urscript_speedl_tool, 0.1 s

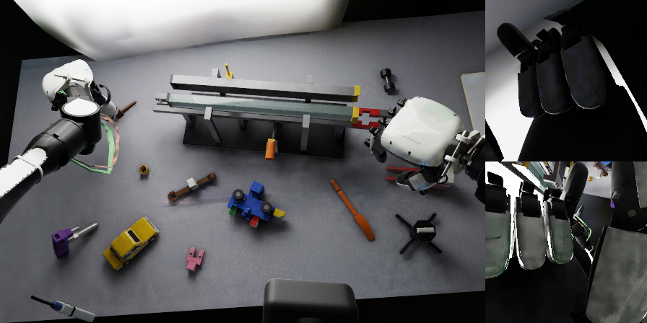R 175 684 188, -57 71 -41, 63 5 -78, 30, tips 48 101 69, 50 46 74, 23 76 8, 36 74 -7, 49 74 -22. L -378 778 371, 40 86 32, -63 0 78, 25, tips 27 -104 63, 26 -54 66, 13 -81 3, 28 -79 -10, 44 -78 -23. Camera 852, -10 95 29, 99 11 0

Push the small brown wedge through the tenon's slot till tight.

speedl(in_tool([0.000, 0.000, 0.000, 0.00, 0.00, 0.00]), a=5) # right
rq_move(159) # right
set_thumb([0.000, 0.000, 0.000]) # right
set_index([0.000, 0.000, 0.000]) # right
set_middle([0.000, 0.000, 0.000]) # right
set_ring([0.000, 0.000, 0.000]) # right
set_little([0.000, 0.000, 0.000]) # right
speedl(in_tool([0.023, 0.014, 0.018, -0.06, 0.04, -0.05]), a=5) # left
rq_move(175) # left
set_thumb([0.000, 0.000, 0.000]) # left
set_index([0.000, 0.000, 0.000]) # left
set_middle([0.000, 0.000, 0.000]) # left
set_ring([0.000, 0.000, 0.000]) # left
set_little([0.000, 0.000, 0.000]) # left
